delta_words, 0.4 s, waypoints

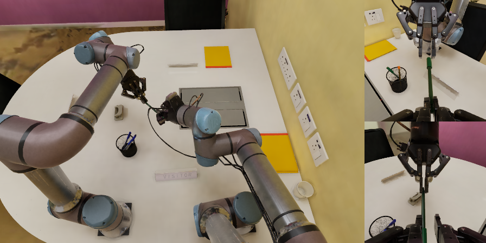R -103 748 520, -58 60 55, 69 0 72, 20. L -186 769 588, 53 68 -51, -68 -2 -73, 6. Camera 1080, -2 85 53, 100 2 0

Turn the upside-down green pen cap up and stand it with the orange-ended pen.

R right 1 up 1 tipaway 0 open 1 L right 10 up 1 away 6 cw 1 tipright 2 close 6
